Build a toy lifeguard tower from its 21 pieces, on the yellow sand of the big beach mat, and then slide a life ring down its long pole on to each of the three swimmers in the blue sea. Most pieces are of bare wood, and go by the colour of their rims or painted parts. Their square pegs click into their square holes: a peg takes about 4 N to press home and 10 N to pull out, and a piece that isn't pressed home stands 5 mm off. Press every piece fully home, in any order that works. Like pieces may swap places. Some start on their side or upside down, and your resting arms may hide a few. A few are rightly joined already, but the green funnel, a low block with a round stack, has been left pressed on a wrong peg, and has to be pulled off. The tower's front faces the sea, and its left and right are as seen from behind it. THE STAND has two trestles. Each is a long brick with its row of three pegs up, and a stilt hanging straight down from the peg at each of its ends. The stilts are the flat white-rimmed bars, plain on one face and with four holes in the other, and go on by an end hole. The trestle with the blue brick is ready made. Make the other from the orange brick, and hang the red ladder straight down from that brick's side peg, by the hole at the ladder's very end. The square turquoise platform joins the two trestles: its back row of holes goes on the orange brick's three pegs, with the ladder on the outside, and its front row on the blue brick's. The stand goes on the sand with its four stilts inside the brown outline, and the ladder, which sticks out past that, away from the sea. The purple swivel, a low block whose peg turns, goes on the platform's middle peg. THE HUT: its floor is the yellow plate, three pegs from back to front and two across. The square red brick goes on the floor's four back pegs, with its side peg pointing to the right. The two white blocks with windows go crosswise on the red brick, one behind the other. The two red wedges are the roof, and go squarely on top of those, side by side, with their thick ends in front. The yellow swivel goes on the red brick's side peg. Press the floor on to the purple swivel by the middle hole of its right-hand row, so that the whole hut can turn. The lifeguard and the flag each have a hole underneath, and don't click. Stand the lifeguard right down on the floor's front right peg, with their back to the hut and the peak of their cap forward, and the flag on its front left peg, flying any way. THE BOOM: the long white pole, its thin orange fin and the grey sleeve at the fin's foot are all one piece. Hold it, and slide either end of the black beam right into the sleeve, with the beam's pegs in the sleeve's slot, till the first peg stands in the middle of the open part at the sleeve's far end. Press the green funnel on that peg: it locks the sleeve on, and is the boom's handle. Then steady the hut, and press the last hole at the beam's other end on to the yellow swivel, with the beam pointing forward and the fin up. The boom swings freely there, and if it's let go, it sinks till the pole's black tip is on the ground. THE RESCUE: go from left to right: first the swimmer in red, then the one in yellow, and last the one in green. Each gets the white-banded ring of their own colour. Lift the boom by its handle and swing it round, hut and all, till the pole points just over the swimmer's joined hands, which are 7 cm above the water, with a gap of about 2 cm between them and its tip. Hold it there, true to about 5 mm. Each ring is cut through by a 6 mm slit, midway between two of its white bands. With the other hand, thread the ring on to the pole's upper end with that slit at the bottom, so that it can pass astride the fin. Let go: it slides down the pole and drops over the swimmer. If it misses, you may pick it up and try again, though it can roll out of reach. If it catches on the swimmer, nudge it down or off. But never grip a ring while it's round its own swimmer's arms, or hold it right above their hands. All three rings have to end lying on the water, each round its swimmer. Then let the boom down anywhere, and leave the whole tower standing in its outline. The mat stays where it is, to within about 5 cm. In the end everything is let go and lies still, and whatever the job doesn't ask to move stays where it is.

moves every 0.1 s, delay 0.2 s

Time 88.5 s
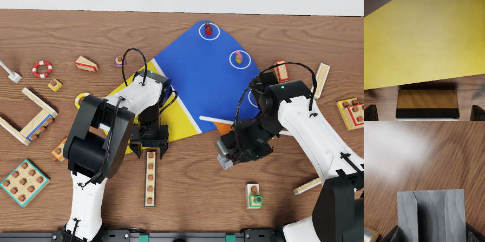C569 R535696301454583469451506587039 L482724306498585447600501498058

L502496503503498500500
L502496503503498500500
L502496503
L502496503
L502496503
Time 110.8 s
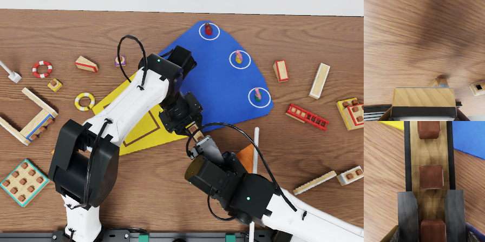C569 R525696298493581558580470552039 L514696318546584472581472551031

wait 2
L500499500500500500517
L500499500500500500517
L499499501500500500512
R502501498 L494500505
R502501499 L491498507
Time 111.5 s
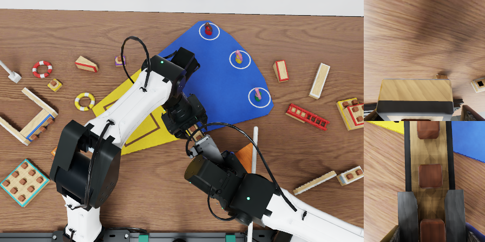C569 R524695299492580559581471551039 L516696316546584471582472550047

R502501499 L489496507500497501500
R505497500499501501490 L484488510500497501500
R508493501499502503490 L481479515501497501500
R517492500496506508490 L481474520504498500500
R524492497492510511490 L479475524506498499500
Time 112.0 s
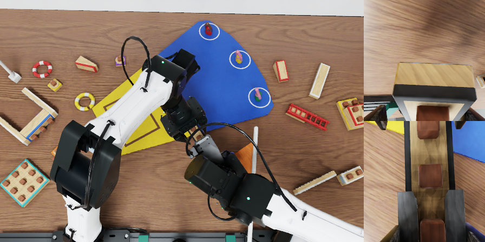C569 R524695299492580559581471551039 L514694314545583467583476551047

R532487499492518515490 L481485521505498500500
R537482502493526517490 L482493520505497502500
R545470514500533515490 L479500518504496504500
R540457523508532515490 L480503518504496505500
R536443533515527513490 L485503515503497504500
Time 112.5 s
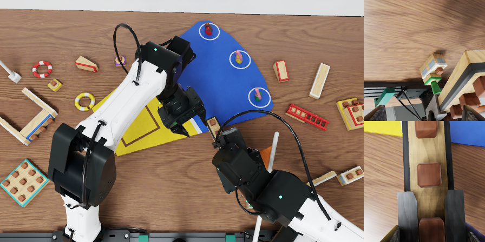C569 R535689300490582556593488535039 L513686316548581468582471550048

R537437538519523509490 L487502514503497503500
R540447544516523504490 L487502514503497503500
R542459548512524500490 L487502514503498503500
R549479543505528499490 L487502514503498503500
R554494536500531501490 L487502514504497503500
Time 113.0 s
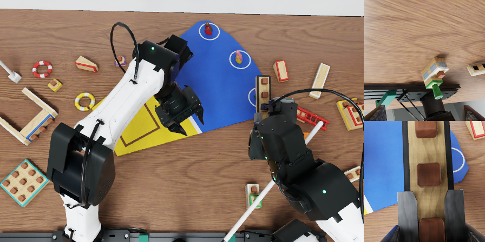C569 R551665315504566575600501494039 L512686317548582468582472550048

R560506524497534505490 L488502515504497503500
R562507517498537509490 L487502514503497503500
R563510511499538511490 L487502513503497503500
R563513506499539512490 L488502514503497503500
R541509501500527509490 L488502514503497503500
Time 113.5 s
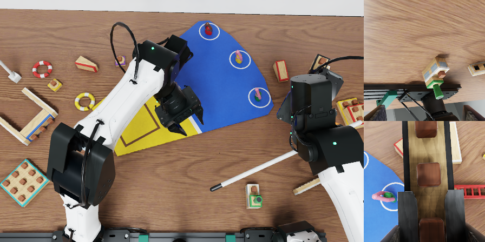C569 R576665328535567565587502451039 L512686317547582468582472550048

R519503500501514506490 L488502514503497503500
R504499499501505503490 L488502514503497502500
R502499499500503502490 L488502514503497502500
R501501498 L489502512503498502500
R501501498 L491501510503498502500
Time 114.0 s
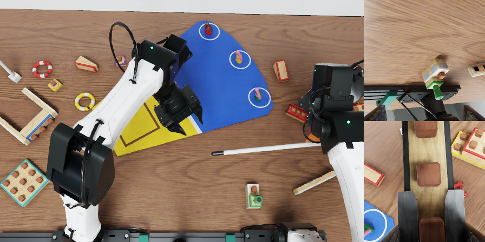C569 R588668329546570554570509429039 L511686317547582469582472550048

R501501498 L492501510502498502500
R501501499 L492501510502498502500
L492501510502498502500
R501501499 L492501510502498502500
R501500498 L492502510502498502500
R501500498 L492502510503498502500
L493502510502498502500
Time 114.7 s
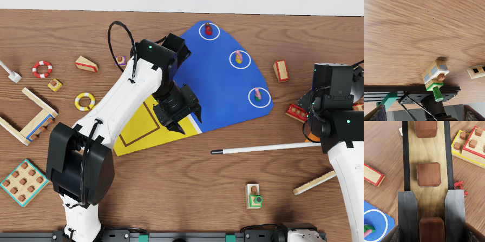C569 R588668329546571553569509428039 L511686318547583469582472550048

L492501509502498502500
L492501509
L492501509502498502500
L492501509
L493501509
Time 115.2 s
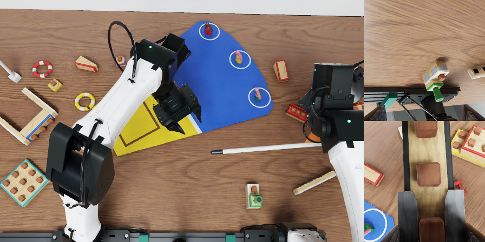C569 R588668329546571553569509428039 L511686318547583469582472550048

L493501510502498501500
L493501510502498501500
L493501509
L493501509
L492501509
L492501509
L492501509
R523506499500512503490 L493501509
R546511498500525506490 L493501509
R561516493500534508490 L494501508
R563518490502537509490 L495501507
R562517484504538508490 L495501507
R562516480504539507490 L495501506
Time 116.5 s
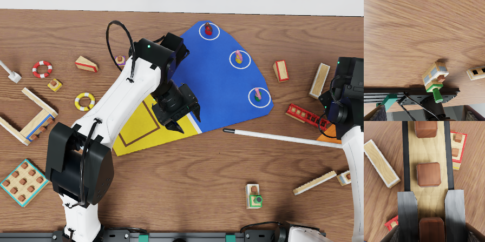C569 R604672327555575537546510412039 L510686318547583470581472551048

R561517473504539507490 L495501507
R561517470505540505490 L496502505
R559519464504540504490 L497501504
R557520461504540504490 L497502504
R554521455504540503490 L497502504
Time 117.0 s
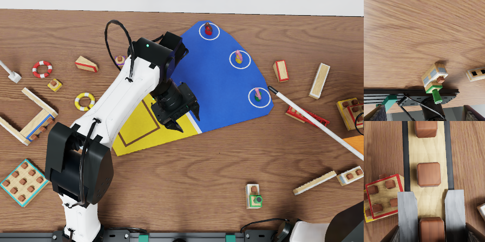C569 R631679316559580508492516402039 L510686319547583471581472551048

R552521451504541502490 L497502504
R547523446503541502490 L497502504
R544525443503541502490 L497502504
R536530439501540503490 L498501503
R530534437500539504490 L499501503
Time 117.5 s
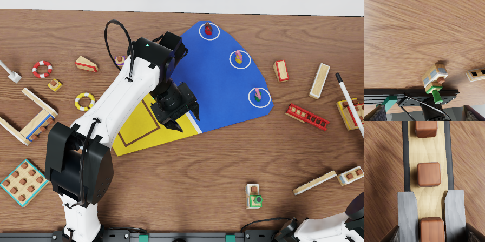C569 R654689295550584479439517422039 L509686319547583471581472551048

R516539437497536507490 L500501502
R505543439495533509490
R493543455494524509490 L500502501
R488543469494516508490 L500502501
R487537484496508505490 L500502500
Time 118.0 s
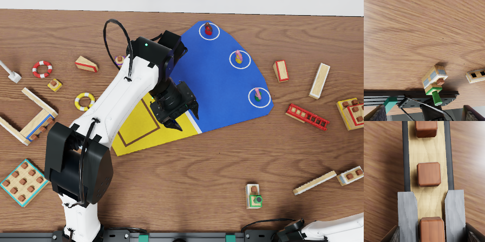C569 R663704268524587457408506462039 L509686320547584472581472551048

R487536491496504504490
R490531494497502503490
R490529494497501503490
R488523493497500504490
R486519492496500505490
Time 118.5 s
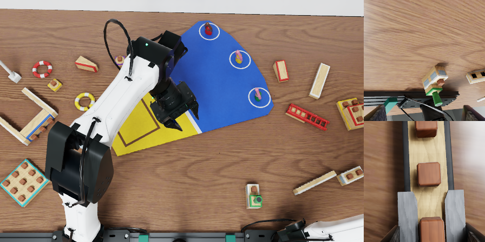C569 R662716264516587454404503472039 L509686320547584471581472551048

R488514493496500504490
R490512493497500504490
R490510493497500503490
R490510494497500503490
R490510494497500503490
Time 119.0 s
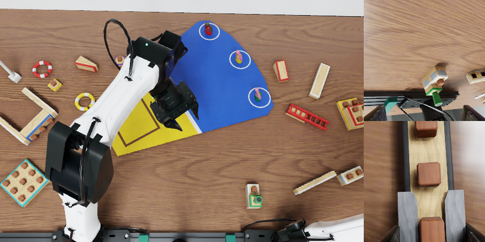C569 R662719263515587453404502473039 L509686320547584471581472551048

R490509494497500503490
R490509494497499503490
R490510494497499503490
R490509494497499503490
R490509494497499503490
R490509494497499503490
R490509494497499503490
R490508494497499503490
R491508494497499503490
R493506495497499503490
R494505496498499502490
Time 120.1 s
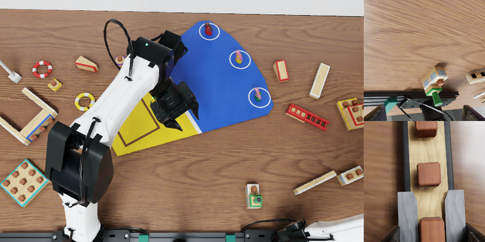C569 R661720263514587453404501473039 L509686320547584472581472551048

R494505496498499502490
R494505496498499502490
R494505496498499502490
R494504496498499502490
R496503497
R498501499
R499501499
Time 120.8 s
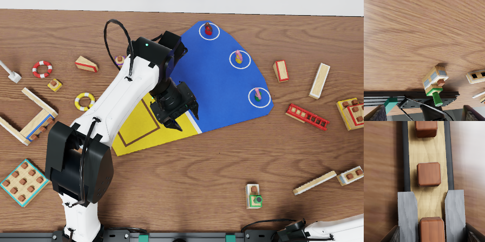C569 R659721262513587452404499473039 L509686320547584471581472551048

R499501499
R498501499
R498501499499500501520
R498501500499500501520
R498501500499499501513
hold
R503491506501499498500
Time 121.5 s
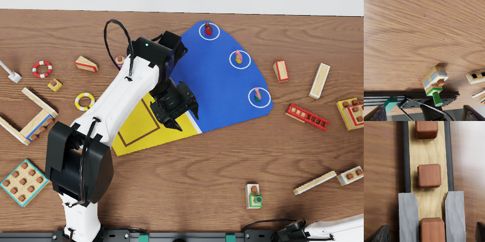C569 R659721262513586452404500473057 L509686320547584471581472551048

R506481512502498495500
R505472516502498495500
R503464520503499495500
R504465533504493499500
R504470543505488502500
R503476564508476508500
R501481580510466514500
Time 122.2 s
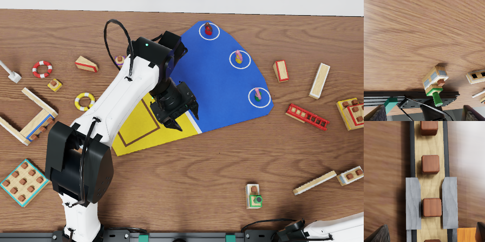C569 R659714266514586451405498470057 L509686320547584471581472551048

R494486592511456518500
R487489597512450521500
R476489596512446521500
R470488596513444521500
R459487592512443520520
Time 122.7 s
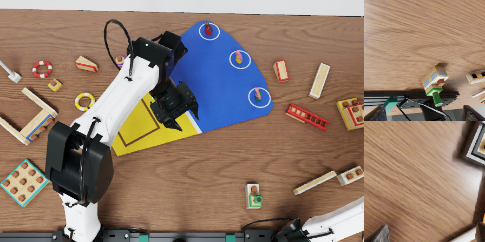C569 R660705297518593468429490430057 L509686320547584471581472551048

R454486591513442519520
R449489581512445518510
R448492573512449516500
R459505550509462513500
R471516531507473510500
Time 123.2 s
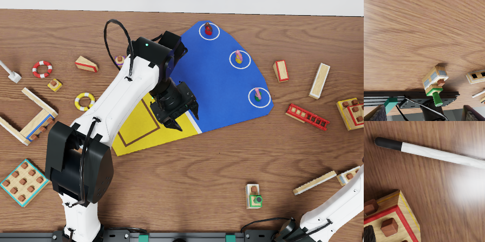C569 R647699330512599492492493401076 L509686320547584471581472551048

R482518515503484508500
R485518505500491508500
R488512504500495506500
R489510504500496505500
R490508504501497505500
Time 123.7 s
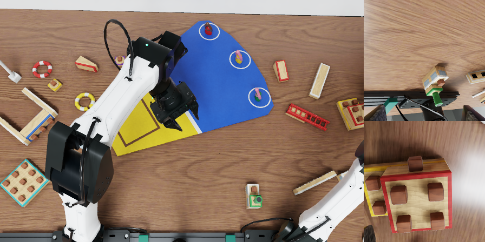C569 R640702339505600500518499402076 L509686320547584471581472551048

R490508505501497505500
R490507505501497505500
R491506505501497504500
R491506505501497504500
R491506505501497504500
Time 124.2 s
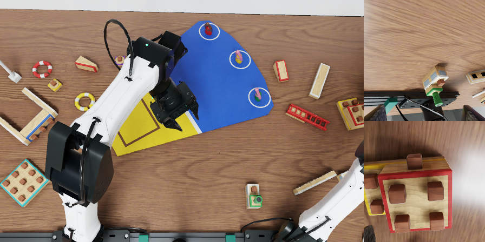C569 R640703338504600500519499402076 L509686320547584471581472551048

R491506505501497504500
R491506505501498504500
R491506505501498504500
R492506504501498504500
R492506504501498503500
R493505504500498503500
R493504503500498503500
R493502504501498503500
R493502504501498503500
